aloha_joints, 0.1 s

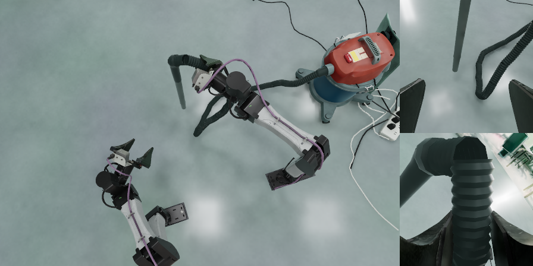R joints 30 92 89 6 -1 -42, 462 -64 749, 85 52 7, 35 -66 67, 36. L joints 21 56 30 20 64 4, 302 264 564, 74 -68 -4, -68 -74 2, 87. Camera 0 -2 1499, 28 2 -96, -31 -94 -11
[0.367, 0.972, 0.529, 0.343, 1.109, 0.069, 1.00, 0.524, 1.604, 1.559, 0.113, -0.022, -0.732, 0.41]

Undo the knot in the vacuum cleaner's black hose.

[0.357, 1.003, 0.512, 0.426, 1.112, 0.037, 1.00, 0.562, 1.676, 1.600, 0.220, 0.032, -0.763, 0.00]
